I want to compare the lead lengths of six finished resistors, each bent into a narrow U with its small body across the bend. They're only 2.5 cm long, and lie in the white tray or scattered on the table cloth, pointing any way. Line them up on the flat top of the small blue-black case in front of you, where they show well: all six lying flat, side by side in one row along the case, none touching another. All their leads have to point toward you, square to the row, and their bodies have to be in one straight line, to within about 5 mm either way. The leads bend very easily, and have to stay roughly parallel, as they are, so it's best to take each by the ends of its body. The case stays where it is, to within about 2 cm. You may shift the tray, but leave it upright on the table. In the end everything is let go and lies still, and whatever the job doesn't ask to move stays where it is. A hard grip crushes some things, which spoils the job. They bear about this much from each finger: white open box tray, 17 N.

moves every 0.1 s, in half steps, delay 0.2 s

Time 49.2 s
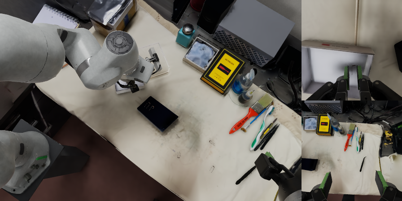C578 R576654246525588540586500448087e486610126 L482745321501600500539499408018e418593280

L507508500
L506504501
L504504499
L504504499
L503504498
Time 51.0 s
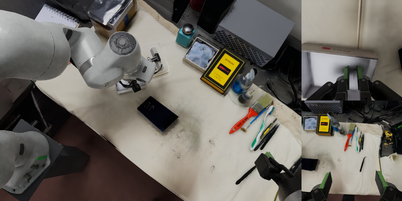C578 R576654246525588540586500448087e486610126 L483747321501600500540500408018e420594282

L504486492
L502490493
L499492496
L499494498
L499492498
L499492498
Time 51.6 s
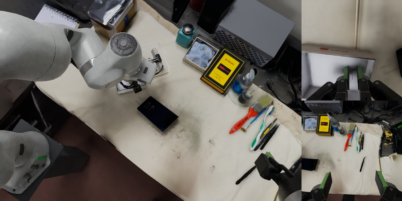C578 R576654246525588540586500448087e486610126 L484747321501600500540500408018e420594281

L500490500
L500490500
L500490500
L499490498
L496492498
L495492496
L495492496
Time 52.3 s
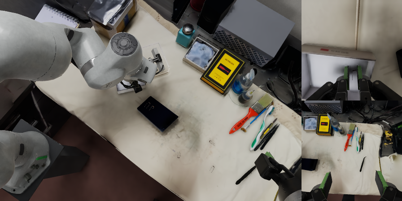C578 R576654246525588540586500448087e486610126 L484747321501600500540500408018e420594281

L498492497
L497492500
L497492500
L497496500
hold
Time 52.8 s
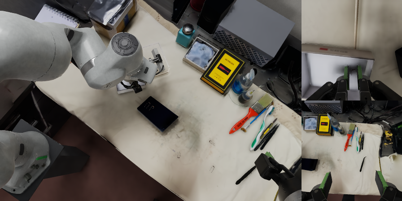C578 R576654246525588540586500448087e486610126 L484746321500600500540500408018e420594281

hold
L498502497
L498502497
L498502497
hold
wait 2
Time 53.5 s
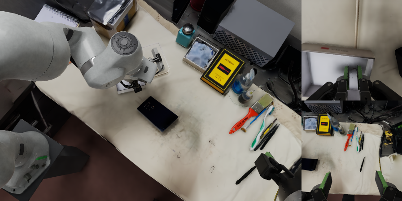C578 R576654246525588540586500448087e486610126 L484746321500600500540500408018e420594281

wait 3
L501502502
L501504502
L501504502
L501506502
L501508502
L501508502
L501510502
L501510502
L504508502
L504508502
L505508504
L504508502
L502508503
L501508502
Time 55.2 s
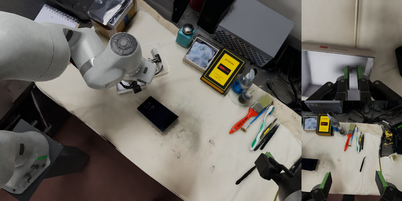C578 R576654246525588540586500448087e486610126 L483747320500600500540500408018e420594281

L501508502
L501508502
L502506503
L502502503
L502502503
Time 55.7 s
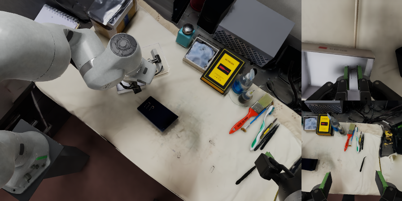C578 R576654246525588540586500448087e486610126 L483747320500600500540500408018e420594281

L502502503
L502502503
L502502503
L502502503
hold
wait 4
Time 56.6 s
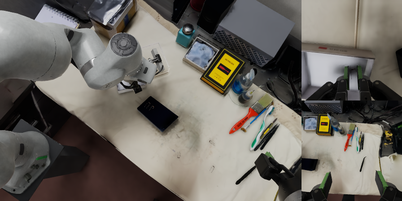C578 R576654246525588540586500448087e486610126 L484747320501600500540500408018e420594282

L497504500
L497508500
L497508500501502502487
L497506500501502502487
L497508500500502500488
L498504497
L498504497
L498504497
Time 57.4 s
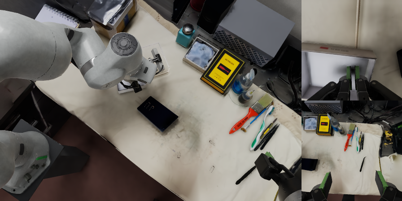C578 R576654246525588540586500448087e486610126 L484747321501600500540500408009e420594282

L498504497
L498504497
L498504497
L498504497
L498484497
L498466497
L498432497
L496396495
L511382474498494501491
L524378452500486500491
L552410410499470498491
L575442374499458498491
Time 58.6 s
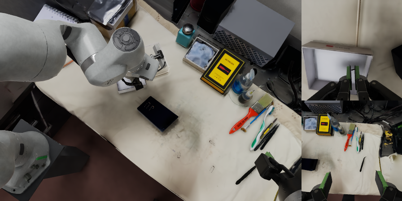C578 R576654246525588540586500448087e486610126 L486738321499600501542501409009e417592277

L591472352496450498491
L596488349494446499491
L577496383496452501491
L558504418496462501491
L532504460497476502491
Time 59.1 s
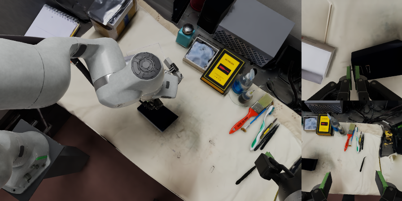C578 R576654246525588540586500448087e486610126 L502733297501600501566500425009e417590270

L515502486497488502491
L504496499498494501491
L500492500
L500490500
L500490500
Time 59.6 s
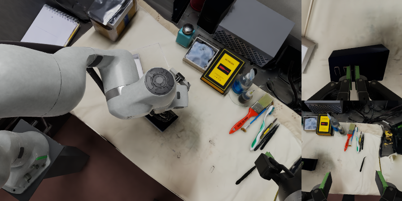C578 R576654246525588540586500448087e486610126 L506735292500600500573500432009e422592271

L500490500
L501492502
L501494502
L501494502
L502494503
L502492503
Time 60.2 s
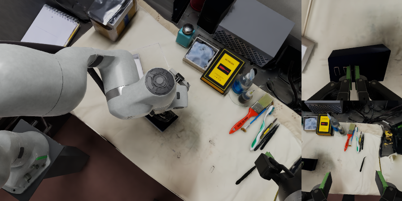C578 R576654246525588540586500448087e486610126 L506736292500600499573500432009e422592271

L504490505
L504488505
L504488505
L504488505
L502488503
L501490502
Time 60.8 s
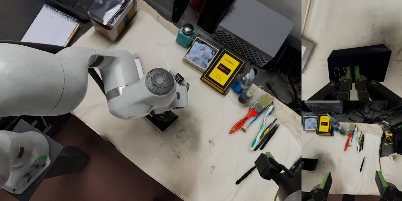C578 R576654246525588540586500448087e486610126 L506737292500600499574500432009e423592271

L500492500
L498492497
L498494497
L498494497
L496494498
L496494498
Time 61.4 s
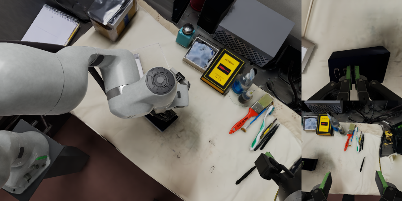C578 R576654246525588540586500448087e486610126 L506736292500600500574499432009e422592271

L494496499
L493498498
L492500499
L493502498
L493502498
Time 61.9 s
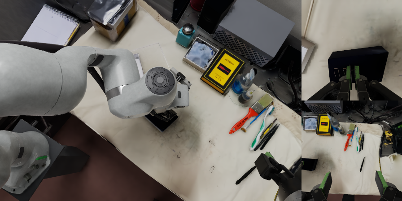C578 R576654246525588540586500448087e486610126 L507735292501600500574499432009e422592271

hold
hold
hold
hold
hold
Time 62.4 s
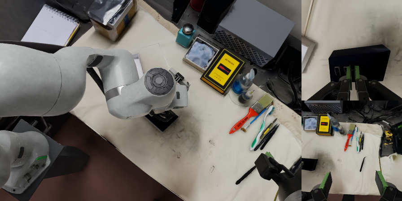C578 R576654246525588540586500448087e486610126 L506736292500600500574500433009e422592271

L503504500
L503508500
L503510500
L503510500
L503510500
L504510502
L504510502500500500514
L506510501
L506510501
L506510501500500500495
L506508501500500500490
L507506502500500500490
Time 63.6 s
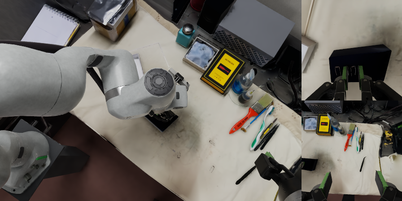C578 R576654246525588540586500448087e486610126 L505736292500600500574500432023e422592271

L507504502
L507500502
L507498502
L505498504
hold
